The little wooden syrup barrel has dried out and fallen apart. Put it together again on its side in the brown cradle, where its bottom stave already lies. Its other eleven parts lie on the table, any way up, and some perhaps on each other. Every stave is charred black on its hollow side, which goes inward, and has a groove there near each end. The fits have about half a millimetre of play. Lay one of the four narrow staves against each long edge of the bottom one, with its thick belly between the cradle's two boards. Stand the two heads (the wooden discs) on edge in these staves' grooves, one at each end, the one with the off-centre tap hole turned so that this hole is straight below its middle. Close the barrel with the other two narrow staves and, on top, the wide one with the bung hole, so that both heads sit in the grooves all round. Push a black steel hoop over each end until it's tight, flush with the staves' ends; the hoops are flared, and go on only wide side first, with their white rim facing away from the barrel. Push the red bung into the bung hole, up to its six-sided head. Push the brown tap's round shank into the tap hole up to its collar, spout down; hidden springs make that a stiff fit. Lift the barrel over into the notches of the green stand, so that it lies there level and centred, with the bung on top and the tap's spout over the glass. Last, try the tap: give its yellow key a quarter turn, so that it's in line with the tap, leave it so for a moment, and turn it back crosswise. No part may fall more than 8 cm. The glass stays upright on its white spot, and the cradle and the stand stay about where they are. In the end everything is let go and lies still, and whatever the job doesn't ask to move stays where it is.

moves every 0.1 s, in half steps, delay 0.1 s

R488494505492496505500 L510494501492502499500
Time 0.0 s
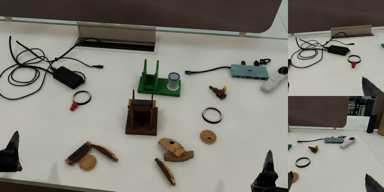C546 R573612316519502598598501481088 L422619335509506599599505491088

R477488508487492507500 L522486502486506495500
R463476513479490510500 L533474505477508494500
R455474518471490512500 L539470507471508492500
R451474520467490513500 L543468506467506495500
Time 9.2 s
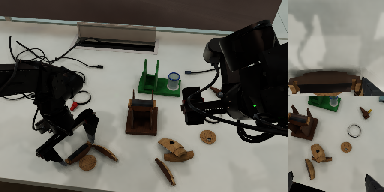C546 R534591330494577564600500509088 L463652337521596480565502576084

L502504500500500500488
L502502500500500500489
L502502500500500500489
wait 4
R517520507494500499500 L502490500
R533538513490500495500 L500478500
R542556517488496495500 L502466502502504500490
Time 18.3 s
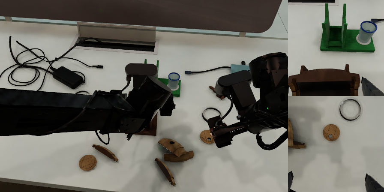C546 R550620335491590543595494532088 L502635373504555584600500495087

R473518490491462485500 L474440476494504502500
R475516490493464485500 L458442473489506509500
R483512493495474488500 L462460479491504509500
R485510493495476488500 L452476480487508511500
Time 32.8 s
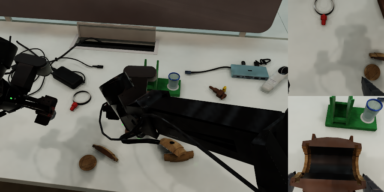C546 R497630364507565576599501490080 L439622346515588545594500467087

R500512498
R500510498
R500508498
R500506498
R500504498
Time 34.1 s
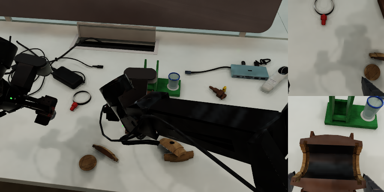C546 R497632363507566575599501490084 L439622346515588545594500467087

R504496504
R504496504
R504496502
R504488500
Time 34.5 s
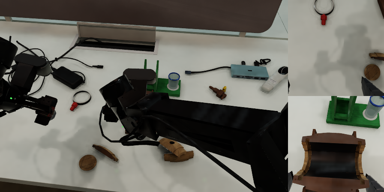C546 R497632363506566575600501491087 L439622346515588545594500467087

R502482496
R503466488 L517514493492504503472
R503452484 L533526485486508505472
R510444475500500498500 L544538476479512508484
R520446470 L548542476477512510500
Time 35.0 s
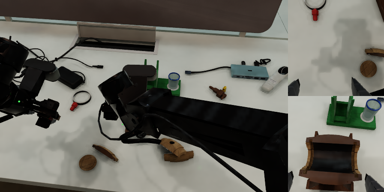C546 R497627361506566575600501492087 L443625343516591538593500462061

R520458472498500498500 L538534479481510508500
R538474475490496495500 L538534479481510510500
R560488471483492491500 L544538476479512512500
R560492473483492491500 L542538476479510512500
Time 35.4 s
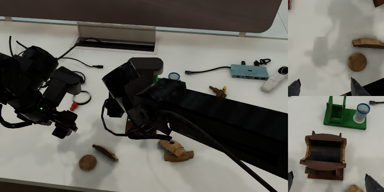C546 R502619356506568573600499493087 L452632338513596523589499454060

R558496475481488492500 L536534477481510514500
R562502473479484494500 L538534477483510515500
R568504472479484494500 L538534475483510515500
R566502472480484496500 L530528479485508513500
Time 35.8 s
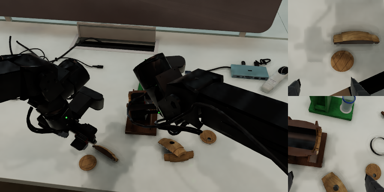C546 R515618352504576565600495499087 L460639333507599509584499446060

R564502471480482498500 L523522484489506511500
R564502471482482500500 L519520484491506511500
R558502473484482501500 L509510491495502508500
R550502476486482503500 L500502496
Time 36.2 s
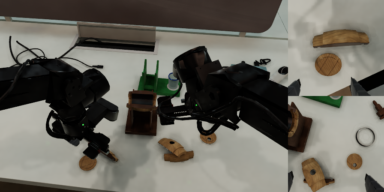C546 R529617347500583557599494509087 L464644330501600502581500442060

R542502476488484503500 L496498500
R532502479490486503500 L496498500
R521502484492490501500
R515502487492492503500 L496500498
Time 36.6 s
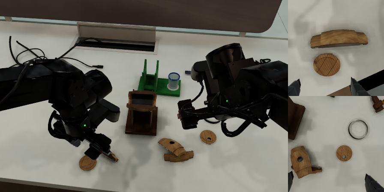C546 R537617344495586551599497516087 L464644330500600501582501442060

R515502489494494502500
R515500489496494502500
R511500489496494502500
R509502489496494502500
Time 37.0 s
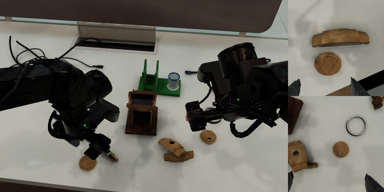C546 R540617343493587549598497519087 L464644330499600502582501443060

R511502489496494502500
R511502489496494504500
R505500492496496502500
R497500492
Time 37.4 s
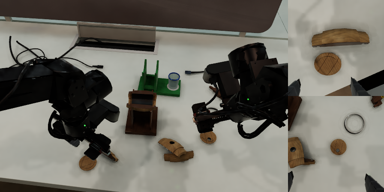C546 R543617342491587548598499521087 L464644330499600502582501443060

R496500494
R496500496
R496500498
R496498498
R496498498
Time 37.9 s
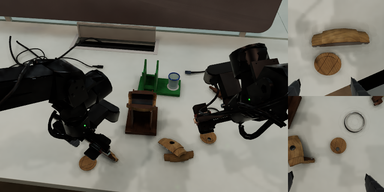C546 R544617341490588547598499522087 L464644330499600502582501443060

hold
hold
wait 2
L500510502
L500520502
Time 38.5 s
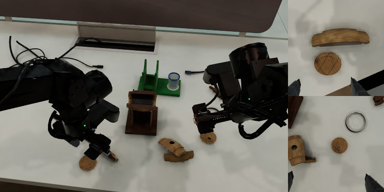C546 R543617341490588547597499522087 L464644329499600501582501443060

L502530504
L502532506
L502526506
L502522506
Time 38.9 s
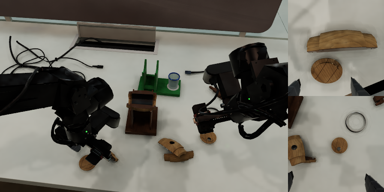C546 R543617341490588547597499522087 L464649329499600501582502443060

L502518506
L500516506
L500514506
L500510504
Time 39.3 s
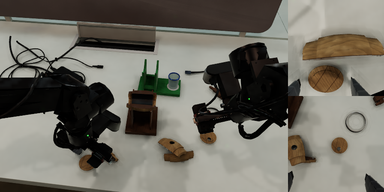C546 R543617341490588547597499522087 L464653329499600501582502443060

L500510504
L502512504
L502510504
L500504504
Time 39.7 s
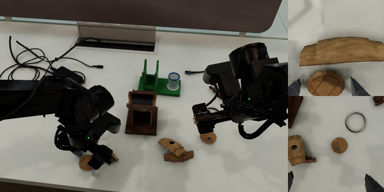C546 R543617341490588547597499522087 L464655329499600501582502443060

L500502504
L502502504
L502502504
L500502504
L500502504
L502502504500502498478
L502502504500502498478
L502502500500502500488
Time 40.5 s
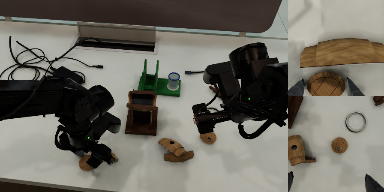C546 R543617341490588547597499522087 L464655330499600501582502443048

L502502498500502500493
L500502500500500500493
L500502500500500500493
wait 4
R502514506492504501472 L500490500
R503526514484506499472 L502478500
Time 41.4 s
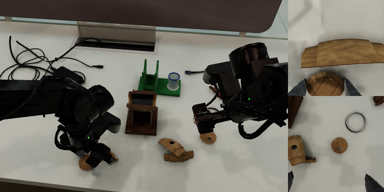C546 R543617341490588546597500522082 L464655330499600502582502442045

R504544522474510498484 L502456502500500496490
R508552525470514497500 L504440504501500492490
R508558527465516495500 L511434507502498480490
R510558527463516493500 L515440511504498472490
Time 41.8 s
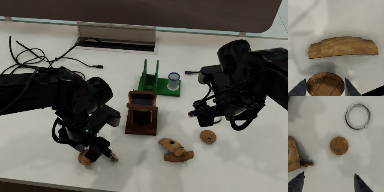C546 R543626347493595531599501517060 L465649331503600502582499443045

R512558525463516493500 L519446516507498463490
R512558521465518493500 L524450522511500459490
R511548515469514493500 L526456524512502457490
R511538509475512494500 L528462524512504457490
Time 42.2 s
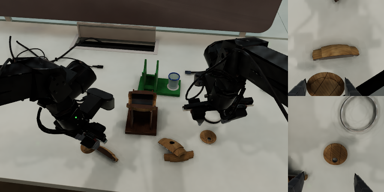C546 R544637353499599510600501507060 L468640335524597507581484444045

R508518501486508495500 L530466524512504457490
R508506495494504497500 L532466523514506457490
R506498496 L530466526517508458490
R506500496 L530464528519508458490
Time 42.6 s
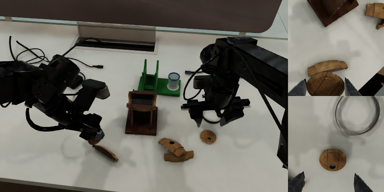C546 R544641355500600502600500504060 L473637339548587513575468442045

R506500496 L530462526521510458490
R506500496 L532460525523512458490
R504500496 L532458527523514458490
L530458528525514458490
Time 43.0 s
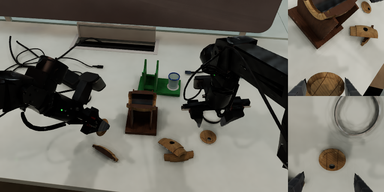C546 R545641355501600502600499504060 L478633345568571519563458435045

L530460526525516460490
L528462524525518462490
L528460524527520464490
L528458524529520465490
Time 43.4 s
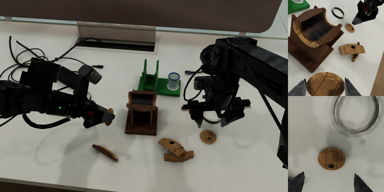C546 R545641354501600501600499503060 L483629350583551521547454425045

L528458524529520467490
L526458522529522467490
L524458520532524469490
L524454522532524469490
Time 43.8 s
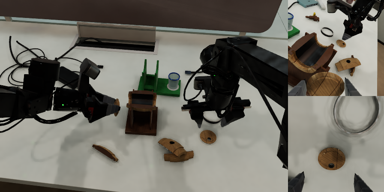C546 R545641354501600501600499503060 L488626355593531518530460413045

L524454522534524471490
L524460520534524475490
L524468518534524477490
L522474518534524479490
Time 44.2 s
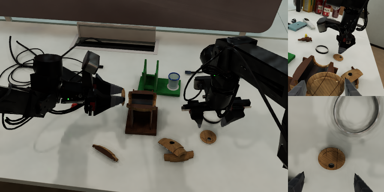C546 R545641354501600501600499503060 L491622360598515510514472405045

L513478509525516486490
L509482507523514488490
L511486511523516490490
L509490509519514490490
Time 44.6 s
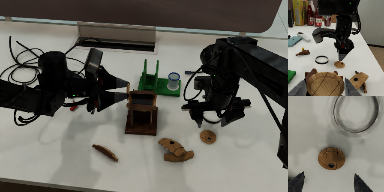C546 R545641354501600501600499503060 L495621363600505501502487401045

L504492506515510493490
L500496504512508495490
L500498504510506497490
L498498504508504497490
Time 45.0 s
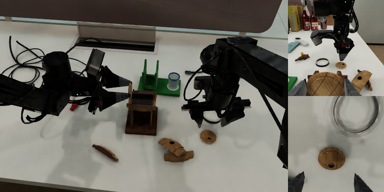C546 R545641354501600501600499503060 L496622366600501495495495400045

L498498504506502498490
L498494502
L500490500
L500488498
